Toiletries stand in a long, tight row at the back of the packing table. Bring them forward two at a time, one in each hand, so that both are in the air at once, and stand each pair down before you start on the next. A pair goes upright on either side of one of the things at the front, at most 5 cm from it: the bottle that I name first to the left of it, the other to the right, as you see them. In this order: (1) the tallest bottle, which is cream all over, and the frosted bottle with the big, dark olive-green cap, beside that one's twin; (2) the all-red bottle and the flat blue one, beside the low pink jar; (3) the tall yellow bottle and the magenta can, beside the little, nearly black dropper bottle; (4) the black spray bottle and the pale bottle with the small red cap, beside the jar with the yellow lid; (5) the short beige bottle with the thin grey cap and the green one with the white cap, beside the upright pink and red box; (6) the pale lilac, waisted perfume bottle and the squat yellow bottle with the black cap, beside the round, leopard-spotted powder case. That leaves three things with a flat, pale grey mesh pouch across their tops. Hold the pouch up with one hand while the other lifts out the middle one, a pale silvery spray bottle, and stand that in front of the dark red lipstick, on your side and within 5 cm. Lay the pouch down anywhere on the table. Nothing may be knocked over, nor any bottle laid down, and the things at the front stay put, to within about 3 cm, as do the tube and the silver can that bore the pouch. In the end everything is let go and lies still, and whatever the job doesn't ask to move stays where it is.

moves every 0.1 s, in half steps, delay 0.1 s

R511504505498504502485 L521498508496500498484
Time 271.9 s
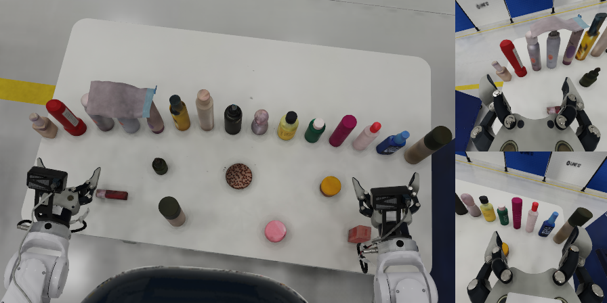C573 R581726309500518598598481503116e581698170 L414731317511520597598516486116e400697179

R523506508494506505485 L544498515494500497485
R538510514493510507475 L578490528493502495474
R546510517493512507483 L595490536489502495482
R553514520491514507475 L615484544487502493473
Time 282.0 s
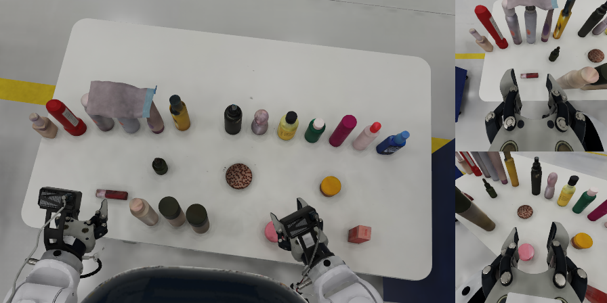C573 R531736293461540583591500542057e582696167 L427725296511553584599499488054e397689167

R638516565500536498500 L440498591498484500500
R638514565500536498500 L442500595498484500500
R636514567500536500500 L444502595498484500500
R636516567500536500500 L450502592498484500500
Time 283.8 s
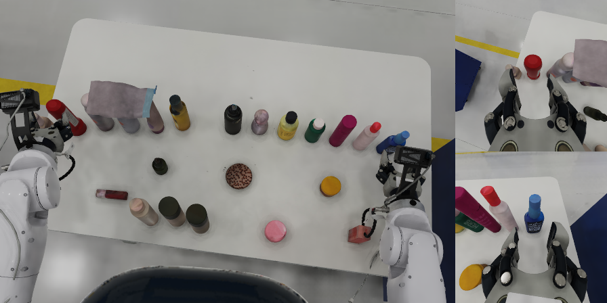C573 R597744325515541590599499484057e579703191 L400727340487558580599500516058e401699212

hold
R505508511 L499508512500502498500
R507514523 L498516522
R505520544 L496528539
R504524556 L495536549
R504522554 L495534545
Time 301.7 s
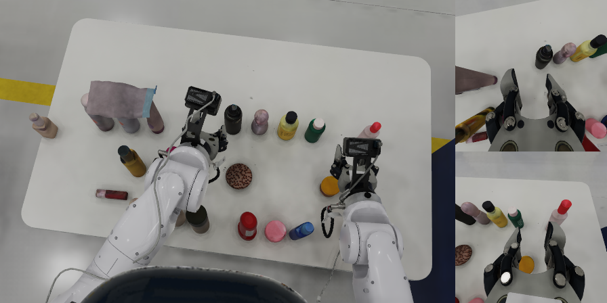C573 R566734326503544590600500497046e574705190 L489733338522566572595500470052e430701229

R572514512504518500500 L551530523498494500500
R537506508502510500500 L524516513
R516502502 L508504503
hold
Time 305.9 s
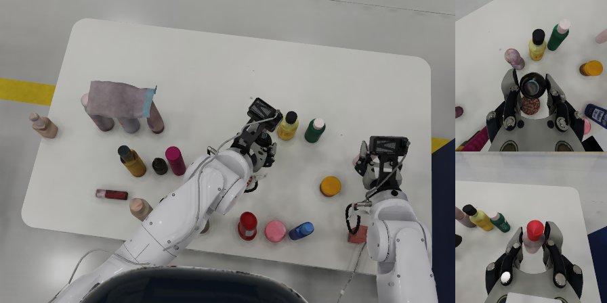C573 R579735327501540591600499499037e579703190 L523740330548567557577500436048e439697237

R487512441498486500490 L598510423502540498490
R488514447498486500490 L589514432502536500490
R487516451500486500490 L582518439500534500490
R492520461500490500490 L565520453498528500490
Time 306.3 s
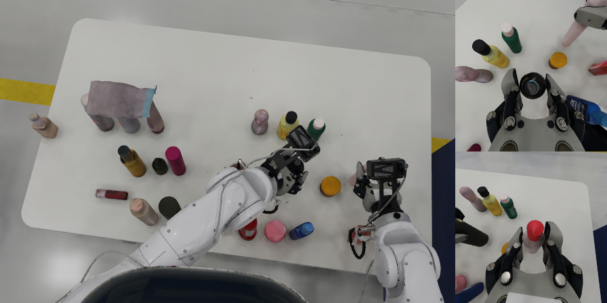C573 R576737316491541591599499510037e582700181 L541742315562566543557500418048e443696237

R492520467500492500490 L550522464498522500490
R496522482 L526524481500512500490
R499526494 L509526493
R500522498 L500520498
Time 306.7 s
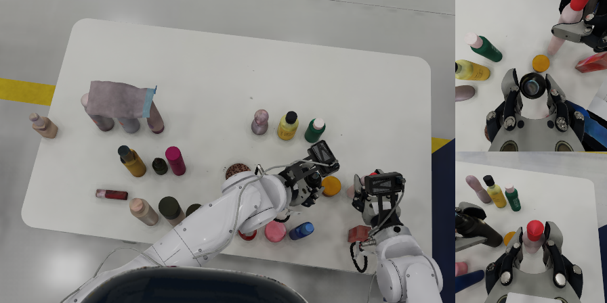C573 R576741311487540591599499514037e584699177 L550746310567566534546500411048e447694238

R496512500 L502512498
R496506500 L504504498
R496504500
R496502500
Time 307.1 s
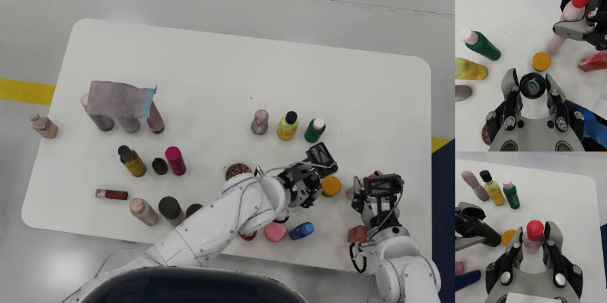C573 R576743311487541590599499514037e583699177 L549749309567566534546500411048e447694238

R496502500
R496502500
hold
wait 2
R498502498500500500514 L500500500500500500514
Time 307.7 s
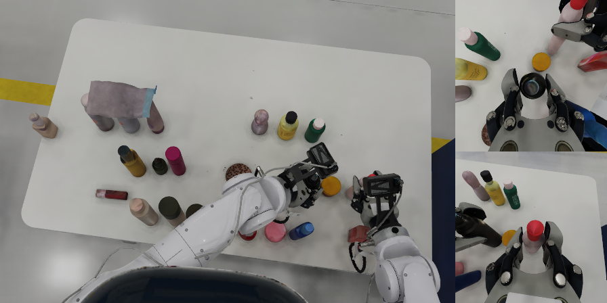C573 R575743311487540591599499515037e583699177 L550749309567566534546500411048e447694238

R500500498500500500513 L500498500500500500510
R501498492498500500511 L494494497500500500508
R502494486 L489490495
R507484473 L479482490
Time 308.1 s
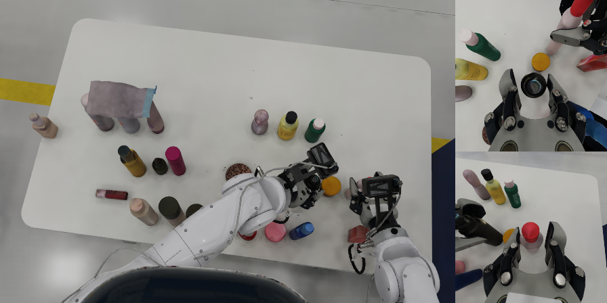C573 R575743310487541590599500515049e583699176 L549748309567566534545500411056e446695238

R510480463 L470472487
R512476448 L462462482
R513472440 L455456479
R509470451 L436454487500494500500
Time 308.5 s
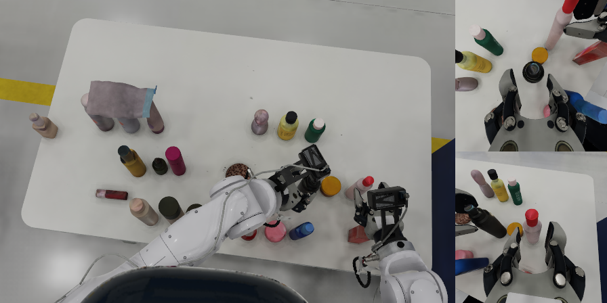C573 R576739302486541590599500515049e585695169 L543742306567566534545500411056e439697235

R504468465496502498500 L417456499500492500500
R496464484494502497500 L396458509498488500495
R492460497494502497500 L383460515498486502495
R487460509492502497500 L370462522500482502491
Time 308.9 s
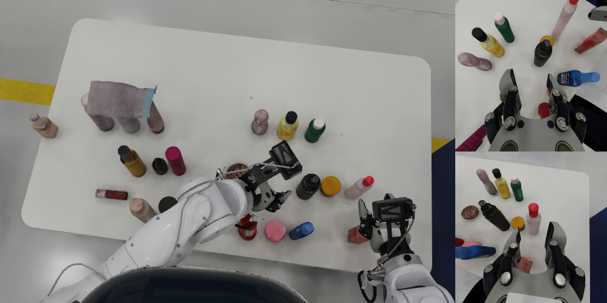C573 R576734296488545589599499514049e586692163 L526734306564567537550500414054e426700231

R486462516492502497500 L364466525500480502493
R481460526492500499500 L360470528498478502490
R477464531490500499500 L361472532498476502493
R474466541490502497505 L359476534498476504490
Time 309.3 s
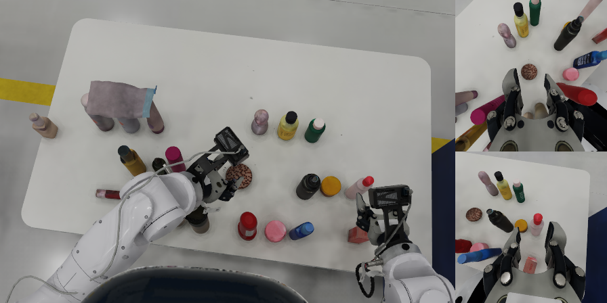C573 R574729298490551585599499513049e587693165 L502728310558568544560500420045e413700226

R473470545490502497505 L359480534496476504493
R471476549492500497500 L359482536496474502495
R471480551492502497500 L357484536498472502500
R471492551490502499500 L357492534498472504500
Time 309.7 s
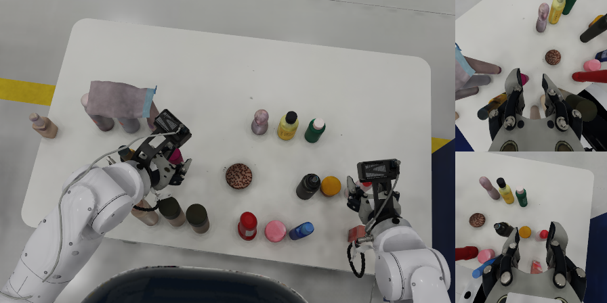C573 R568724307492560580599498511053e588697179 L471723318548570553574500433035e399696221

R470496554490502499500 L357496534498474504500
R474508555490504499500 L357504536496472502500
R472512555492502501500 L355510536496472502500
R474522553492502501500 L355516534498472500500
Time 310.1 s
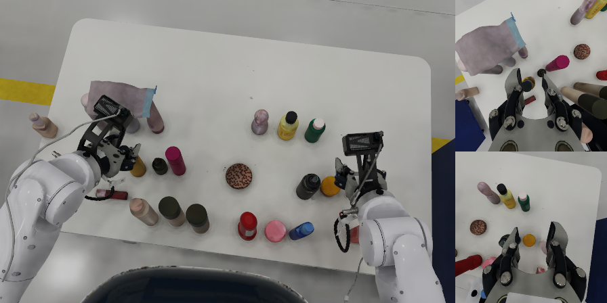C573 R563726317494566575600498509053e585700194 L444723325536572559585501448035e390692217

R475526551492504501500 L355520534498472500500
R475530549492504501500 L357526532496474500500
R477530547492504501500 L359526534498474500500
R481532544492504501500 L361528532498474500500
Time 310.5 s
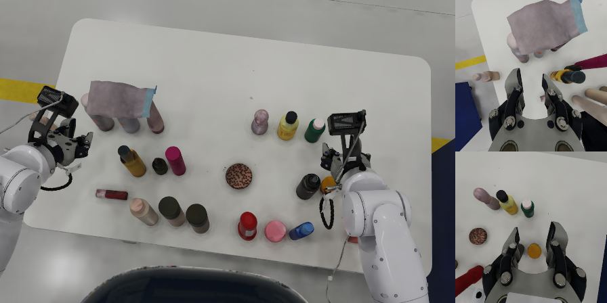C573 R558731327495570571600499507053e580701206 L416727332525573564593500464035e385689215

R481532542494504501500 L369528531498476500500
R484530538496502498500 L382524527498480500500
R486526534496502500500 L394522526498482500500
R489520527496502500500 L418518519500486500500
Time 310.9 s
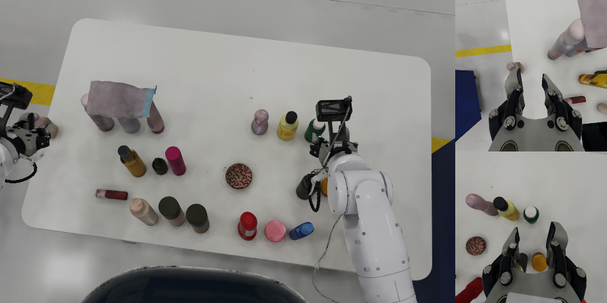C573 R554738334497573568600499506053e575701214 L392732338515573566598500478035e384687217

R490516521 L433514515500488500500
R495508513 L463508508498492500500
R498504504 L484500504
hold
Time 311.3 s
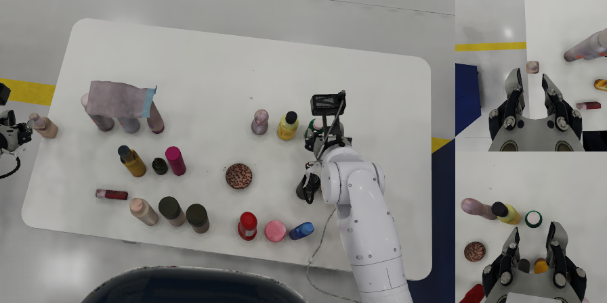C573 R553741338497574567600499505053e572700218 L382735340511573567599500485035e383685220

hold
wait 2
R501508508 L501512506
R500518516498502500500 L502522514
R499536530 L507538527
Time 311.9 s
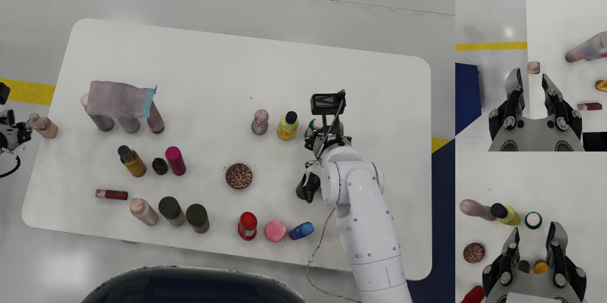C573 R553742338497574567600499505053e572700219 L381735341510574567599500485035e384685220

R498544540 L508546539
R500542536 L508544537
R499534530 L505536530
R500522520 L504522520
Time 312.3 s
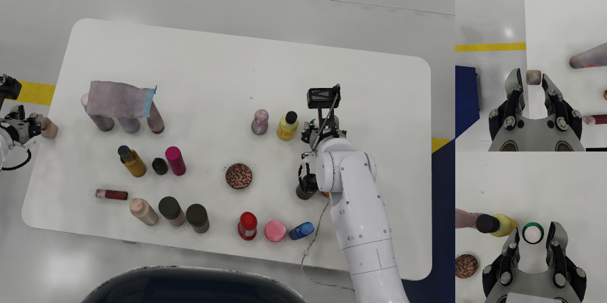C573 R552750346498575567600499504053e568698225 L382744348510574567599500485035e388686228

R499512510 L503512512
R500502504500500500460 L501502506500502498465
R498496502500500500460 L500498502500502498465
R500488502500500500460 L500490500500500500477
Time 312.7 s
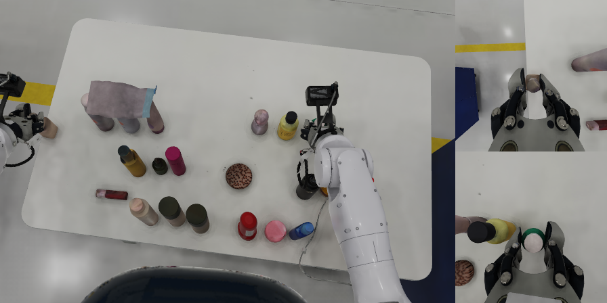C573 R552752348498575566600499504042e567697228 L383746350511574567599500484023e390685231

R500482502500500500460 L500484500500500500478
R500464504502500500460 L500466502502500500478
R502452502 L500452502
R504452504 L500450504
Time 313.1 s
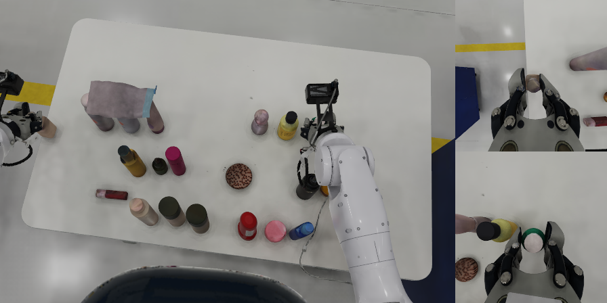C573 R552748347497575566600499505042e567697228 L383742349511574566599500484023e389685231

R504458504 L500458504
R504476502 L500476502
R504486504 L500488502
R506496501
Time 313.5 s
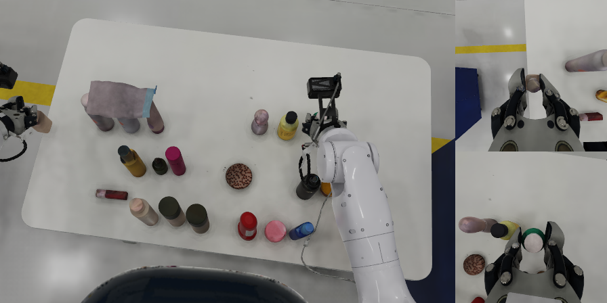C573 R551742348497575566600499505042e568697228 L383736350511574567599500484023e388684230

R506496501
R504496502
R504496502
R502496502
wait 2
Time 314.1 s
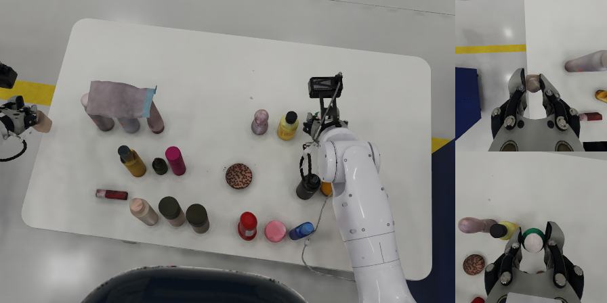C573 R552742348498575567600499504042e568697228 L383736350511574567599500484023e388684230

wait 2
R505492493 L517486492500504500490
R508482485 L535474486500508500490
R513474476 L558454477500512500490
R513470472500502500490 L573444472500516500490
